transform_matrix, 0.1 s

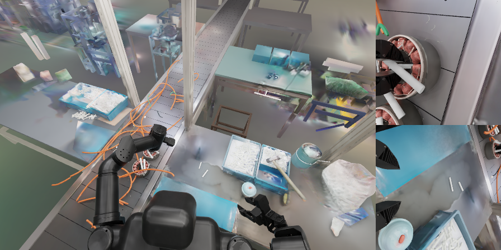R 225 -336 155, 54 45 -71, 64 -77 0, 51. L 576 242 56, 2 37 -93, -100 4 0, 14. Camera -53 -64 1149, 62 4 -78, 7 -100 0
right matrix: 0.540 0.643 0.543 0.225 0.455 -0.766 0.455 -0.336 0.708 0.001 -0.706 0.155; gripper: 0.051
left matrix: -0.039 -0.999 0.017 0.576 -0.929 0.043 0.367 0.242 -0.367 -0.001 -0.930 0.056; gripper: 0.014

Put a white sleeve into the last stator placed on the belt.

right gripper: 0.052
left matrix: -0.039 -0.999 0.016 0.576 -0.930 0.042 0.365 0.243 -0.366 -0.001 -0.931 0.056
